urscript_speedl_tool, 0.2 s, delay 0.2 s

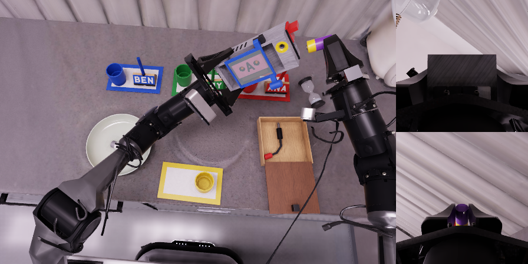R 242 369 306, -31 -22 92, 41 85 34, 21. L 86 458 321, 81 -40 43, -58 -69 44, 70. Camera 762, 1 94 35, 100 -1 0

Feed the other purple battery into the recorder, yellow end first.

speedl(in_tool([-0.014, 0.009, 0.013, 0.03, -0.06, -0.04]), a=5) # right
rq_move(255) # right
speedl(in_tool([0.000, 0.000, 0.000, 0.00, 0.00, 0.00]), a=5) # left
rq_move(169) # left
